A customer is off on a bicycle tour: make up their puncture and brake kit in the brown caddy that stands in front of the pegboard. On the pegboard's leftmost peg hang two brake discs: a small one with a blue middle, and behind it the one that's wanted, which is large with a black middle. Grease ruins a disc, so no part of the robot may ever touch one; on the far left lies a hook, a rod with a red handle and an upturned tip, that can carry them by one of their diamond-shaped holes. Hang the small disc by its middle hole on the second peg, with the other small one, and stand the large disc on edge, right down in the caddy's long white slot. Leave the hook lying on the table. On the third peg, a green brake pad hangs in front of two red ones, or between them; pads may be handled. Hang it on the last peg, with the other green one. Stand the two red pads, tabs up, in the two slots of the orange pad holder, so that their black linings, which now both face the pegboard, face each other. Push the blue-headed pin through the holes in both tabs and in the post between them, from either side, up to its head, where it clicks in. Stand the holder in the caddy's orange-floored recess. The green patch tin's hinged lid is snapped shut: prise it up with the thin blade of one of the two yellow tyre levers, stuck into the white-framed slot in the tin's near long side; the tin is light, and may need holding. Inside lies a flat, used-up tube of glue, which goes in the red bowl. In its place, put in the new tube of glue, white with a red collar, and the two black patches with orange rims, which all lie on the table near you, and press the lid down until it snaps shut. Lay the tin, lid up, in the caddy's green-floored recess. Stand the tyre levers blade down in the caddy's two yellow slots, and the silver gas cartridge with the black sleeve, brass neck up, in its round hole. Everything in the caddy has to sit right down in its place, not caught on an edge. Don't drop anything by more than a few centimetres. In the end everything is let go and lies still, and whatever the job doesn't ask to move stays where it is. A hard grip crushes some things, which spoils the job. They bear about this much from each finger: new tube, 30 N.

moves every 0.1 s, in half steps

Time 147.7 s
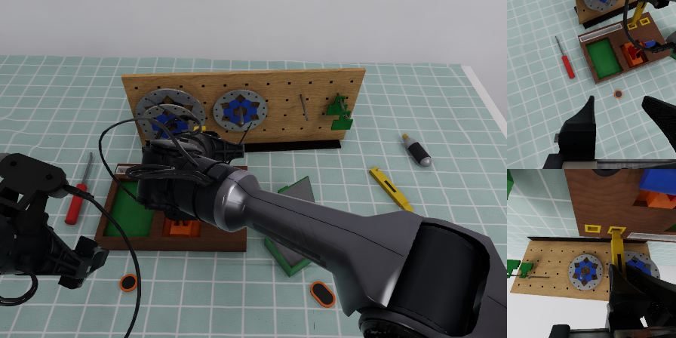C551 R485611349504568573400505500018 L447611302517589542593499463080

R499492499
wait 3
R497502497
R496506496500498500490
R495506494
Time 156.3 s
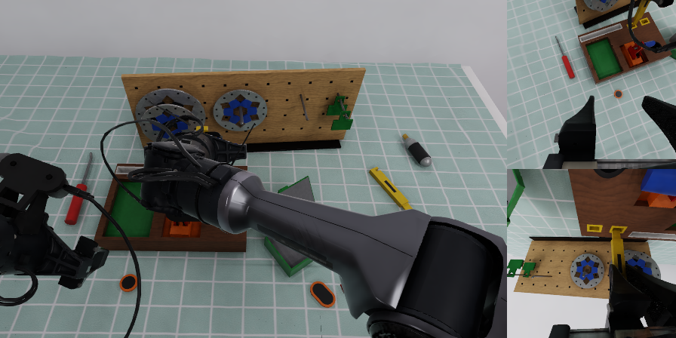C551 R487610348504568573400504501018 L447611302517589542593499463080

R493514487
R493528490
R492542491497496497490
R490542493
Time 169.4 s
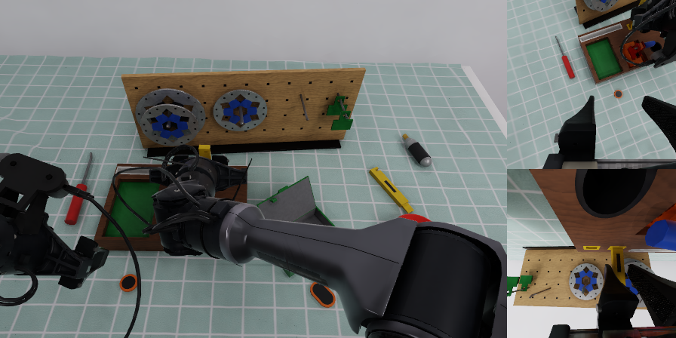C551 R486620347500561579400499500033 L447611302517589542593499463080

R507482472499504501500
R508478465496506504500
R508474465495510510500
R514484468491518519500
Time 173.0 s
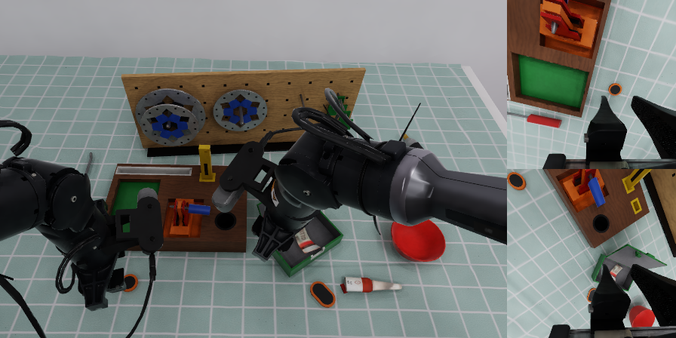C551 R514618316487595530556482581043 L456630301503600504520503402044

R521504502484546521500 L510524499488538511500
R520506504484548521500 L506516500491524508500
R520508504484548521500 L501508499494514505500
R528518504484544515500 L499504499496506504500
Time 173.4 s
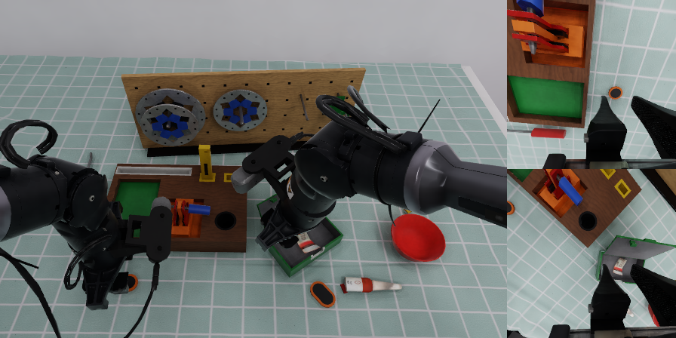C551 R518620316486596525576494565043 L457632302500600501509500400044

R532526505484536509500 L499502499497504503500
R530526505487528507500
R524526505489520502500
R520528504492514500500
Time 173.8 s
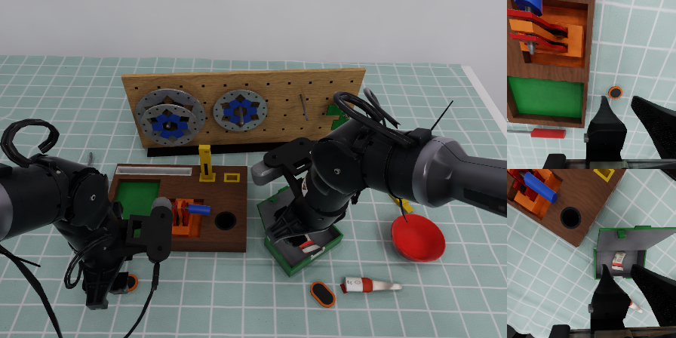C551 R523623317487597521585499553043 L457632301500600500508500400044

R515524502493510498500
R513522502494508500500
R513520502494506500500
R514518503494506500500
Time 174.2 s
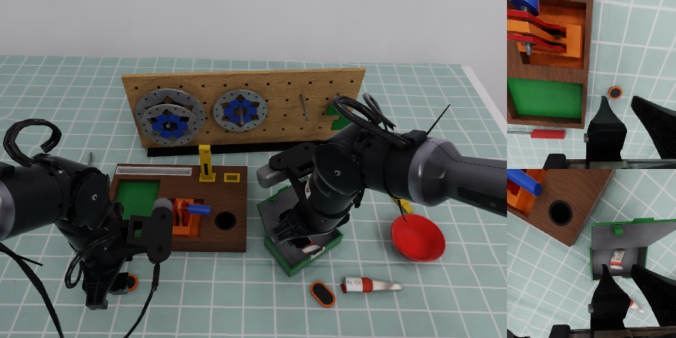C551 R525626317490598519586500550043 L457633301499600499508499400044

R511518503496506498500
R511516503496504498500
R507514502
R504510502
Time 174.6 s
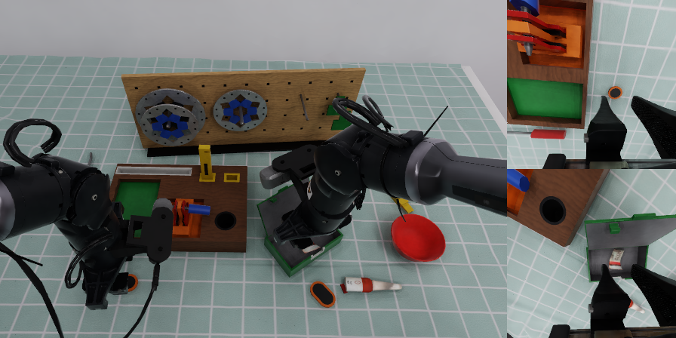C551 R526628317491598517587499549043 L457633301499600499507499400044

R503506500
R503504500
R501504501
R501504501
R500504500
hold
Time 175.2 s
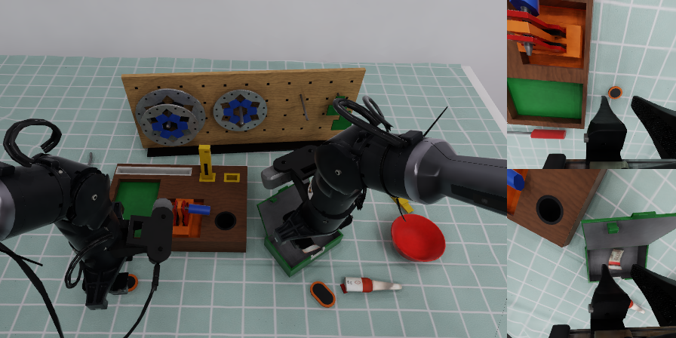C551 R527628317491598517587500549043 L457633301499600499507499400044

hold
hold
R503508503501502501500 L500510497
R504514504501504501500 L500518497
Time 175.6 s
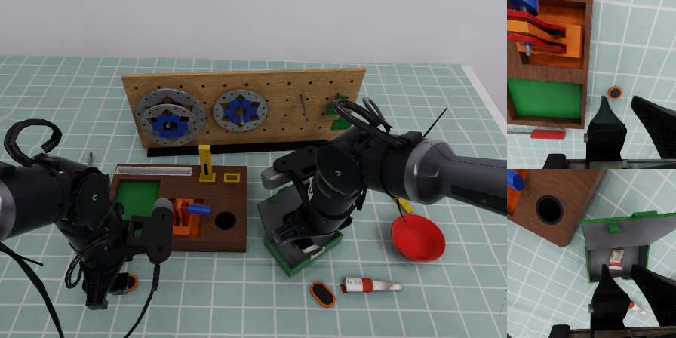C551 R527629317491598517588500548043 L457633301499600499507499400044

R505522506 L500524497
R505526506499504501500 L499526496
R501528504 L500526497
R500526503 L500524497
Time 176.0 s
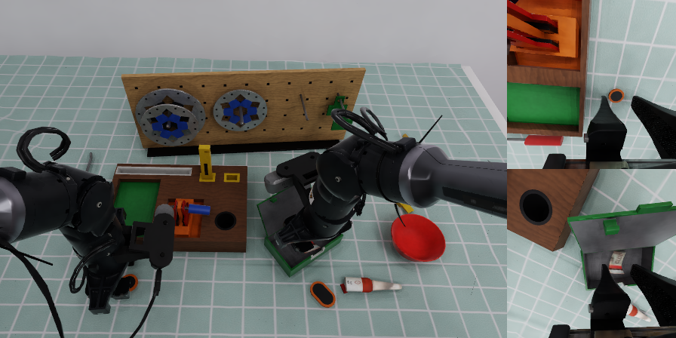C551 R528633318491598516589501546043 L457636301499600498507498400044

R499522501501500499500 L500520497
R499518501 L500518497
R499516501501498499500 L500518497501498499500
R497514500 L500514497
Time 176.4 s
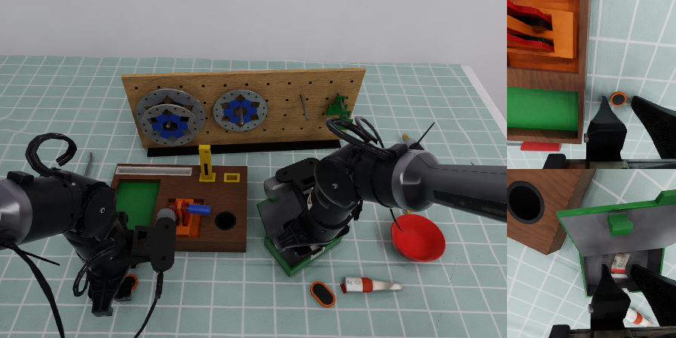C551 R527637318491598516589501546043 L457639301499600499507499400044

R499508499 L500508500
R499504499501500501500 L500500503501500501500
R499502499501500501495 L500500503500500500494
R499502499500500500495 L500500503500500500494
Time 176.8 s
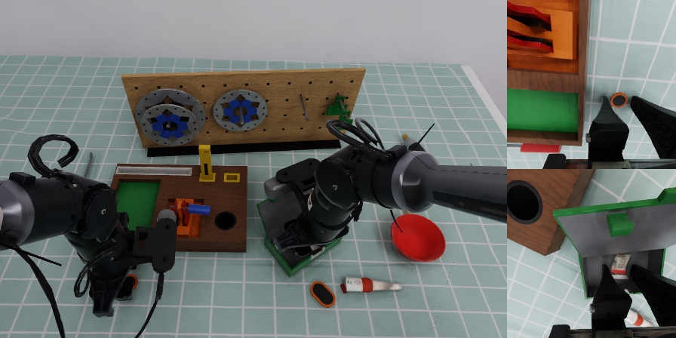C551 R528637318490598517589501546040 L457639301499600499507499400040

hold
R499504499
hold
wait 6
R501502499500500500462 L500500500500500500461
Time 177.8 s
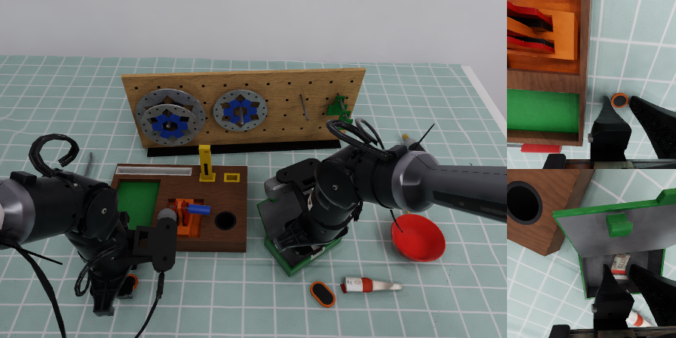C551 R528637319490598517589501546032 L457639301499600499507499400032

R501502499500500500462 L500500500500500500461
R501502499500500500475 L500500500500500500474
R501502499500500500476 L500500500500500500474
R501502499500500500476 L500500500500500500474
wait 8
R499478501 L501482501503504500490
R496454504503502503490 L504462504506508500490
R501438501 L518454499507514499490
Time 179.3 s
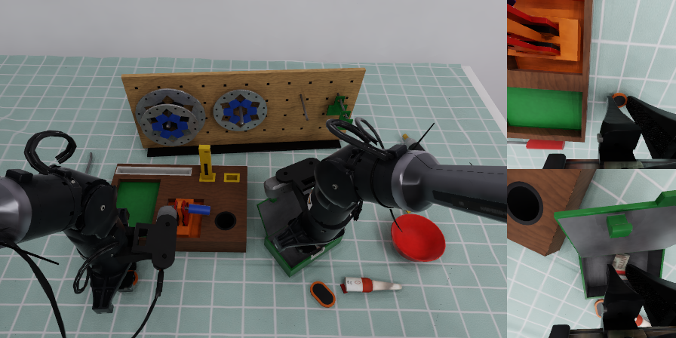C551 R527636318490598517589501546026 L458636302499600501505501400026

R506424503 L531452493509520497490
R532434503503508503490 L550450489512530495490
R561450504501518501490 L563446491516538493490
R582462503500524500490 L562448494516538493490
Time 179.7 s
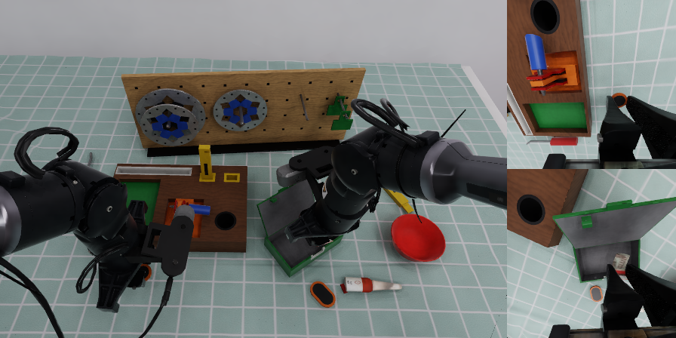C551 R533629318491598517591501541026 L465629302502600507488507401026

R591468500500526500490 L558454495513536493490
R588468500501526501490 L551458496512532495490
R588470500504528502490 L554464496510532496490
R589474502504530502490 L558466498510532496490
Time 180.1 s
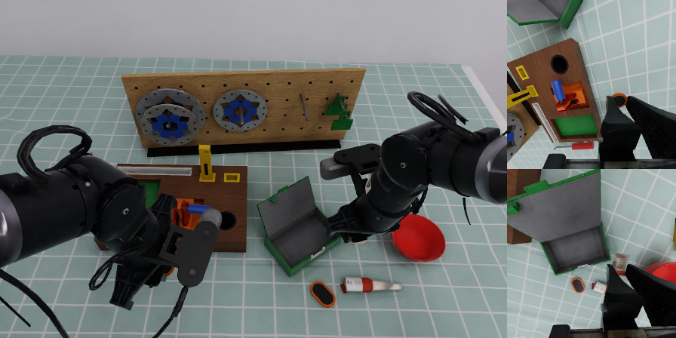C551 R547627318495598517596500528026 L475624302507599512470514405026

R586478502501530501490 L558468498510530496490
R586478504504532502490 L564474498509532497490
R586480504504534502490 L567480498504534499490
R581482504504532502490 L565488499503532500490
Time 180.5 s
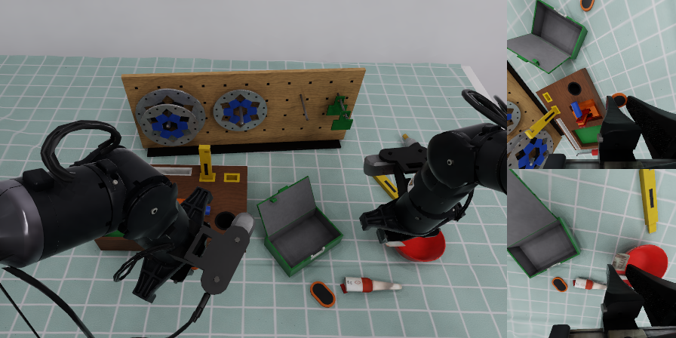C551 R562627317498599516599500511026 L485620303511598516454519413026

R569488507506528503490 L571496503501532501490
R558492506506524503490 L579500503501532501490
R546494506506520503490 L575502504503530503490
R529500508507512502490 L575508510503530503490
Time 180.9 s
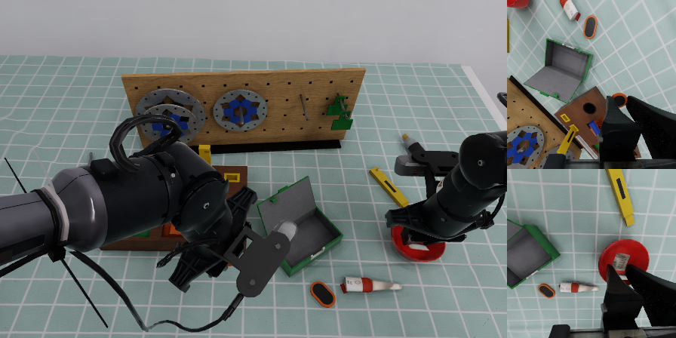C551 R571628317500599516600500498026 L498620305514598515440520423026

R515508508507508502490 L574514515501528504490
R508512509507504502490 L576518520501528504490
R507514507504504502490 L576522525501526504490
R504510507 L568524526503524503490
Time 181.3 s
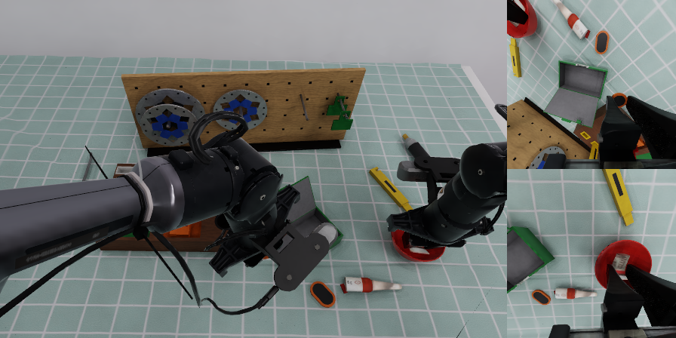C551 R572632317500598517600500497026 L511623310514598514428520433026

R503506506 L556522525503520503490
R501502507 L546518520503516503490
R501498507 L529510511500510503490
R501494507 L524508508501508501490
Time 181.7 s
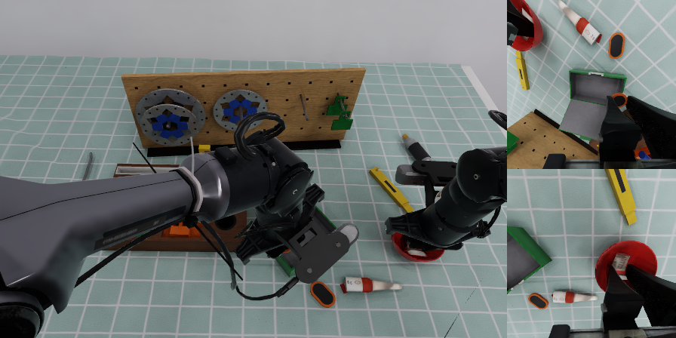C551 R572634317500598517600500496026 L518627314514598515423520440026

R503492506 L522506506501506501490
R503490506 L522506506501506501490
R503490506 L518506505500506500490
R503492506 L515506502500506500490
